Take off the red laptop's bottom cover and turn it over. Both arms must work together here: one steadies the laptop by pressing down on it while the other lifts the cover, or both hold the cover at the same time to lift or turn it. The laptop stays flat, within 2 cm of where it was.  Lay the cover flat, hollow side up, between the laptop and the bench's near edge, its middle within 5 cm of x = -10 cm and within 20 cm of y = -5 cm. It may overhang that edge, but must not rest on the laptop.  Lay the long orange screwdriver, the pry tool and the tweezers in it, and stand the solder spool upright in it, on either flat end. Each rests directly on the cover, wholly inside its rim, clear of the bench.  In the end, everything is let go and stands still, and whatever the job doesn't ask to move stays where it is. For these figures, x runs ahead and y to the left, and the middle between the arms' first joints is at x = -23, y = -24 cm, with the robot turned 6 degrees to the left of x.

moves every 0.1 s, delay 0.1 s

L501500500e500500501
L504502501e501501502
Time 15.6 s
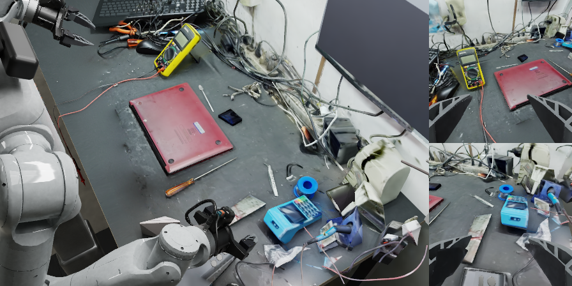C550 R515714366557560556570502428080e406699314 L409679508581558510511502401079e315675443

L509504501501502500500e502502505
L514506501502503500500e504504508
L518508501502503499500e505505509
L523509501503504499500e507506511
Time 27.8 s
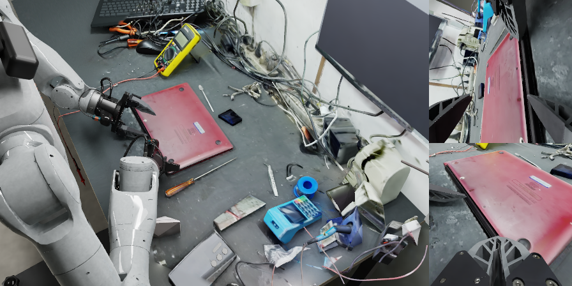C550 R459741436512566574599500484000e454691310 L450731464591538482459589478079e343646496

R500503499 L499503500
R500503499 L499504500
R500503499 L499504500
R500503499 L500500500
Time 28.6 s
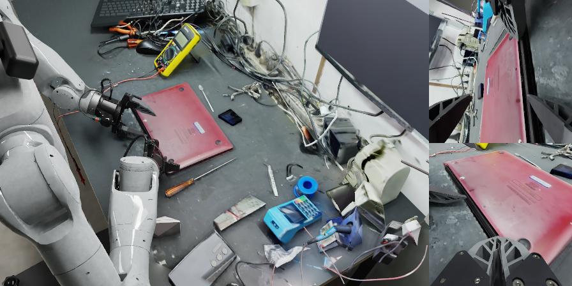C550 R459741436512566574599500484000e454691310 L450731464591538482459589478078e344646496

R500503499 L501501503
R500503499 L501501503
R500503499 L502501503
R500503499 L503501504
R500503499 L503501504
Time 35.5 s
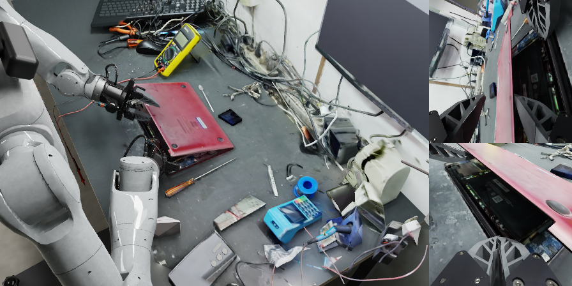C550 R459741436512566574599500484000e455691311 L456719467591538483459589478039e342640496

L503492501499500502486
L504491501499500502480
L503493501499500502486
L502494501499500502481
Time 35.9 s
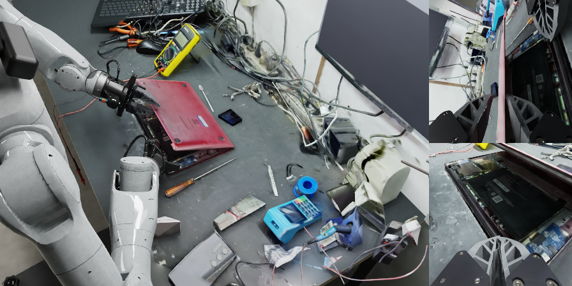C550 R459741436512566574599500484000e455691311 L457716468590540483456587477016e341638496

L502495501499501502487
L503495501
L503495501499500502500
L502495501
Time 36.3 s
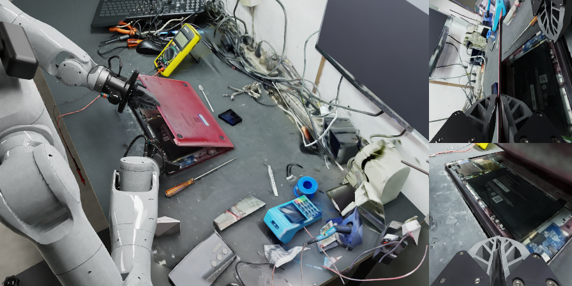C550 R459741436512566574599500484000e455691311 L459714469589542482454586476003e340636495

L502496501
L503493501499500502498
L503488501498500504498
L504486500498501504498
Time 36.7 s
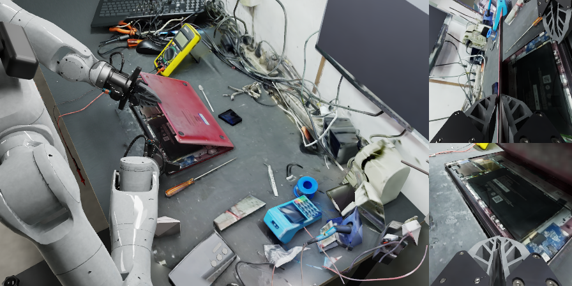C550 R459741436512566574599500484000e455691311 L460711469587545481451584474003e340635495

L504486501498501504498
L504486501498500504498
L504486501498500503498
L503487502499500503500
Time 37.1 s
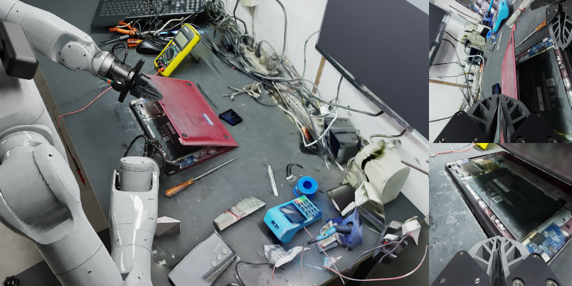C550 R459741436512566574599500484000e455691311 L461706470584550479446579472000e338632494

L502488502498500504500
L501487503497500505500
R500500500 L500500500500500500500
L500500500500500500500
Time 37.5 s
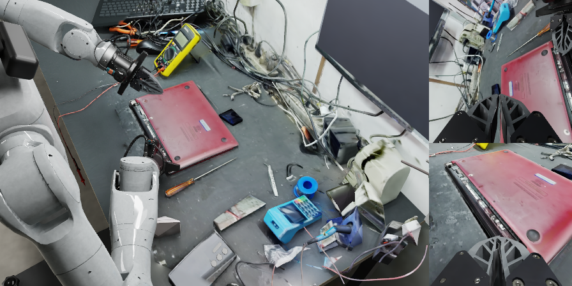C550 R459741436512566574599500484000e455691311 L462701470582553478443576470000e337631493

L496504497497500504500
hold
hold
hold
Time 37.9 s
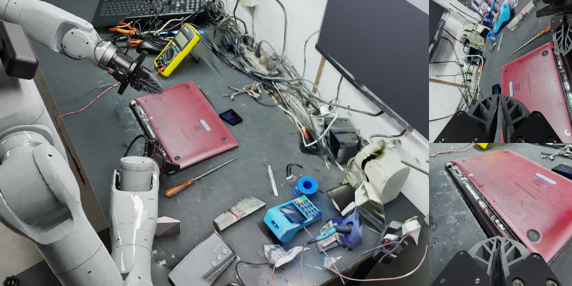C550 R459741436512566574599500484000e455691311 L462701470581554477442575469000e337631493

R500494500500500500540 L498504499501500499514
R501488501500500500540 L497507499501500498513
R503483502501501499532 L495510498500500499508
R503480503502500499513 L494511498501500499500
R501485503 L495508499
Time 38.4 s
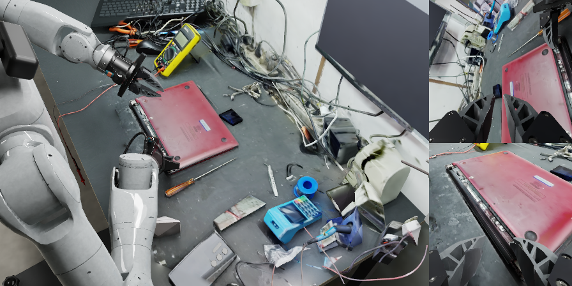C550 R459738436512567573599500484042e455691311 L461702470583551478444578470012e337631493

R507489506 L496508498500500500513
R511492509501501500500 L497506498500500499513
R514492512 L496507498500500500507
R513493512e514497511 L496507499
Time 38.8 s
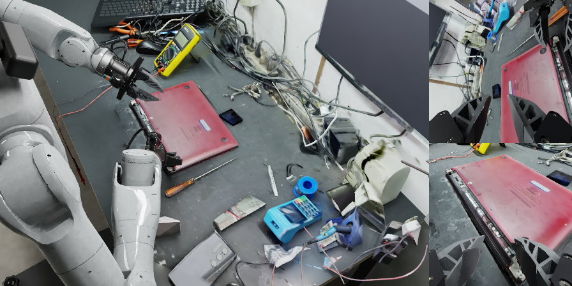C550 R462735437512567573599501483043e457690312 L460704469584550479445579471024e337631493

R514493512e515496511 L497507499500500499500
R515493511500501498500 L497508499
R512493511 L496508498500500500500
R512493512 L497507498501500500513
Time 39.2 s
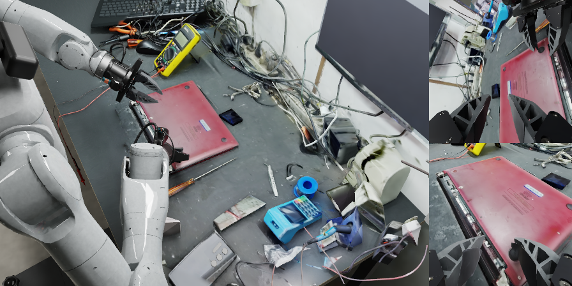C550 R467735441513568572598500483043e461690316 L459706469585549479447580472024e338631494

R514494511e513495509 L497507498501500499513
R514494511e514494509 L497506498500500499507
R515494511 L496507499
R513495511501501500500 L497507499
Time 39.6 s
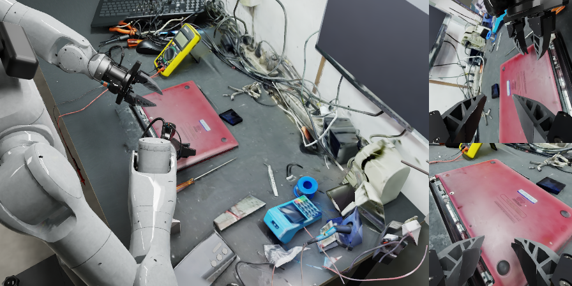C550 R472734444513568572598500482043e464689319 L459708469585548479448581473037e338631494

R512495512 L497507498500500499500
R513494512 L497506498
R514494511e513493510 L496507498
R510494509e512492507 L497505499500500500500
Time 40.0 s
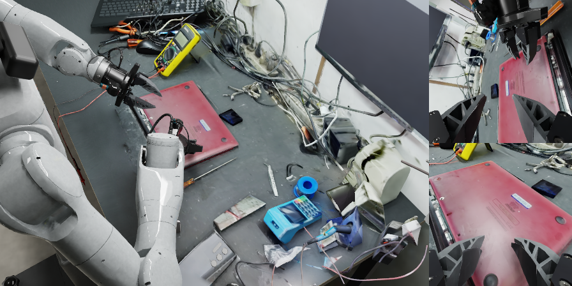C550 R476734448513568572598501482043e466689323 L458709468586547480449582473037e338632494

R511495508 L498505499501500500513
R512495509500501499500 L497506499501500499513
R512494511 L497507499500499499507
R512494512 L496508498
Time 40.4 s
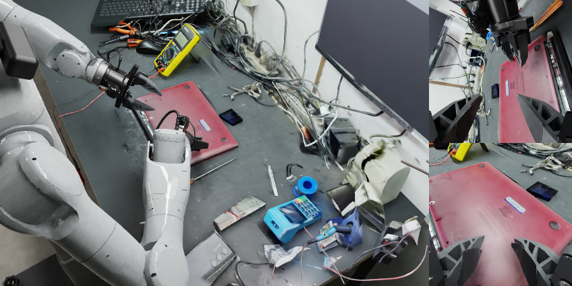C550 R481734450514568572598500481043e470687326 L457710468587545480451583474049e338632494

R513494512 L497507498500500500500
R514494512501501499500e512492510 L497506499
R514494512e512491510 L497507499501500500500
R514494511 L497506498
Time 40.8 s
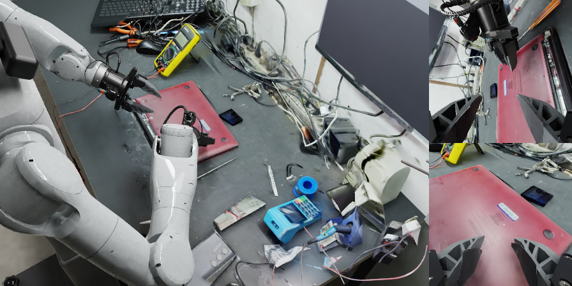C550 R486733454514569571598500480043e472686330 L457712468587545481451584475050e339633494

R509494509 L497506499500500500500
R508495509 L497506500500500499513
R510496511501501500500 L497506499500500499513
R512495512 L496507498500500500507
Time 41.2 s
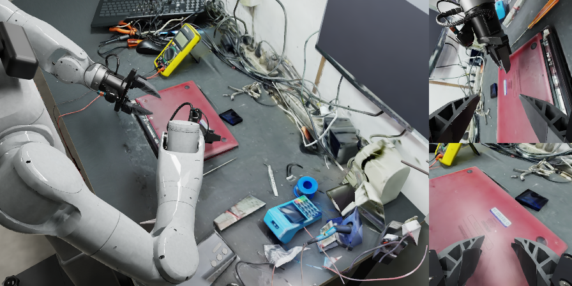C550 R490733456515569571598500480043e475685333 L456713468588543481453585476059e339634495

R512494512e510491511 L496507498500500499500
R513494512e511490510 L496507499
R514495511 L496508499501500500500
R512495512 L497507498
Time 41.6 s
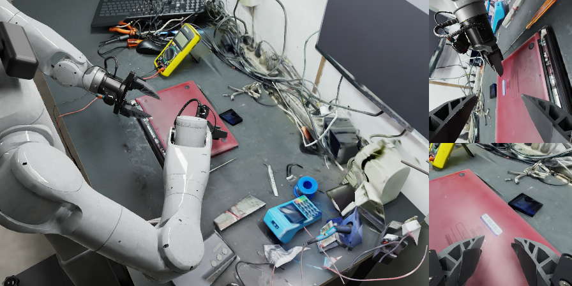C550 R495733460515569571598500479043e477683336 L455714467589542481454586476062e339634495

R510495510 L497506498
R509497510 L497507499500499499513
R510499510501501500500 L496509499501499498513
R511500511 L495511498500500500507
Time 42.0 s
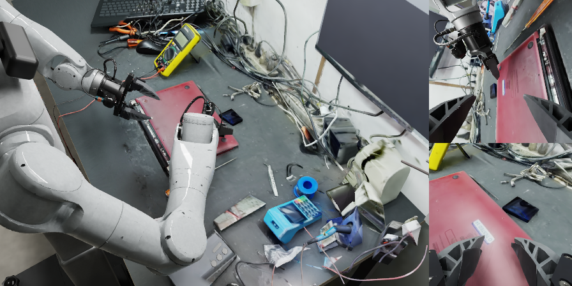C550 R499734463515569571598500479043e478682340 L455716467590540482456587477071e340636495

R510499511 L496509498500500500500
R510499510 L496508498
R507497508 L496507499
R506498508 L497507500501500500500
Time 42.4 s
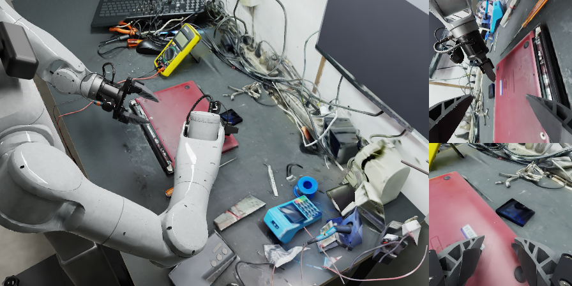C550 R503736466516569571598501478043e479681343 L454718466590539482457588478075e340637495

R506499508 L498507499
R506500508 L498509499
R505499508 L498508499
R504498507 L498507499
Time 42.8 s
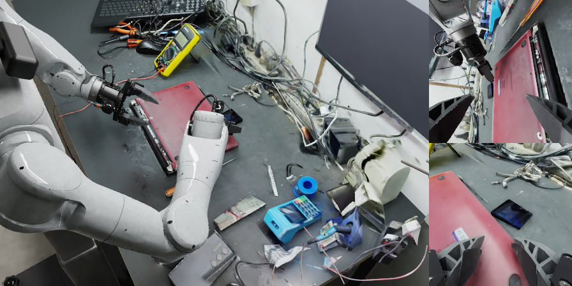C550 R505737467516569571598501478043e479681346 L453720466590539482458588479075e341639496

R505498506 L498506499
R505498506 L498506500500500499500
R504498506 L498506500
R503497506 L497507499
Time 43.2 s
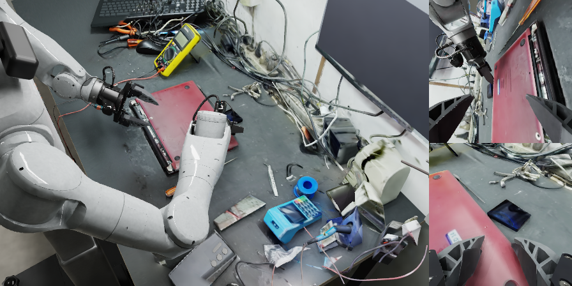C550 R507739469516569571597501478043e480681347 L453722466591538482459589479075e341640496

R502496505 L498506498
R501495505 L498506498
R500495504 L498506499
R499495504 L498506500
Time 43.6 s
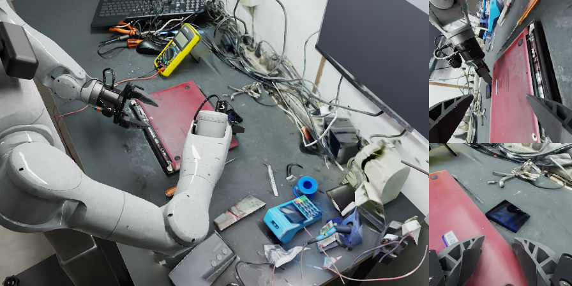C550 R508739469516569571597501478043e480680348 L453723466591538482459589479075e342641496

R500495503 L499506499
R500495503 L499505499
R499496503 L498505499
R499497502 L498506499
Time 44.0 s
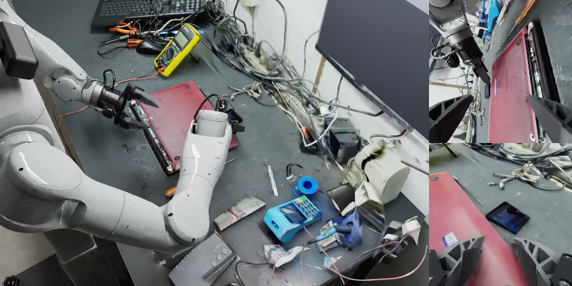C550 R508738470516568571598500478043e480680348 L453724466591538482459589479075e342642496

R499498501 L498506499
L498506500
L498506499
L499505499
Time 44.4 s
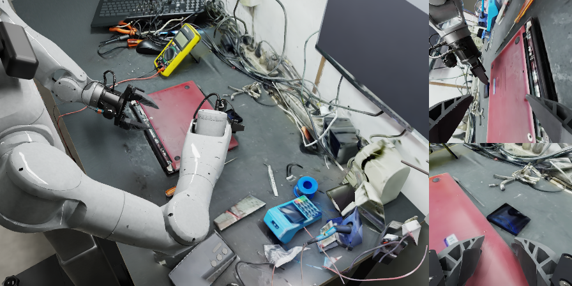C550 R507738470516568571598500478043e480680349 L453726466591538482459589479075e343643496

L499505499
L498504499
L498503499
L498503500
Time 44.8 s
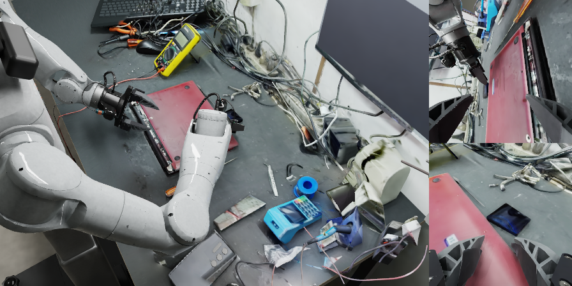C550 R507738470516568572598500478043e480680349 L453726466591538482459589479075e343643496

L498503500
L499502499
hold
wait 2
R501502500500500500460
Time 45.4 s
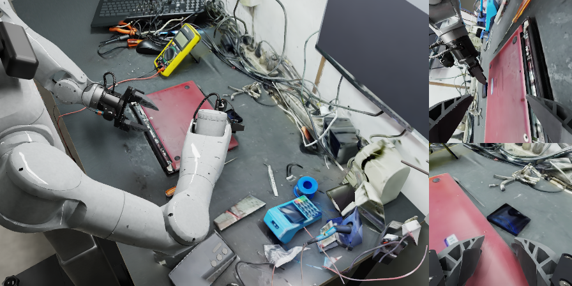C550 R507738470516568572598500478043e480680349 L453727466591538482458588479075e343644496

R501504500500500499460
R500505500499500499472
R499506500499500500492
R499506500
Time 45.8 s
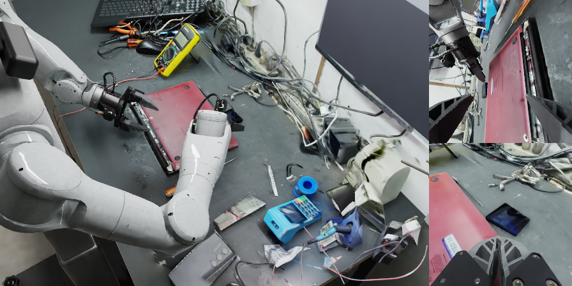C550 R508738470517568571598499478000e480680349 L453727466591538482458588479075e343644496

R500506499
R499506500
R499507500
R498507500
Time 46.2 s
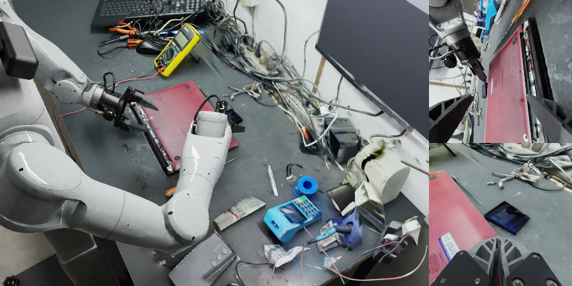C550 R508740470517568571598499478000e480680349 L453727466591538482458588479075e343644496

R498507499
R498507499
R498507500
R498509499
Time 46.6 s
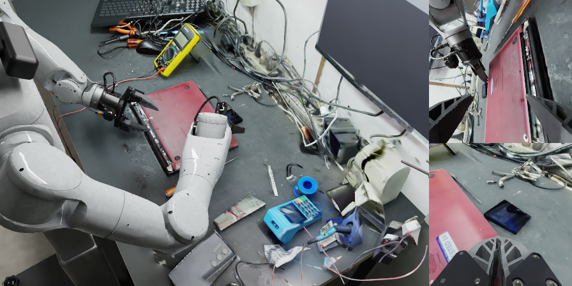C550 R508741470517568572598499478000e479681349 L453727466591538482458588479075e343644496

R498510498
R500500500500500500500
R500500500
hold
